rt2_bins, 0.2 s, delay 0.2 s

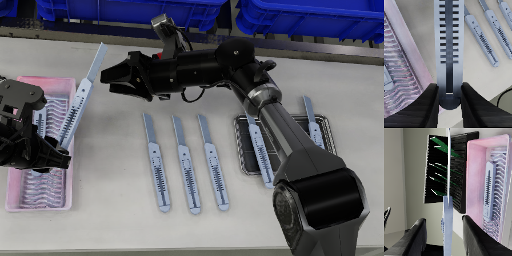R 413 -21 225, 17 88 -44, 6 -46 -89, 31. L 302 74 176, 23 -49 -84, -45 -82 35, 21. Camera 5 0 875, 43 -20 -88, -10 -98 18

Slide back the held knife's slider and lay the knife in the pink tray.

0 129 127 128 128 128 128 176 128 128 129 127 128 129 255
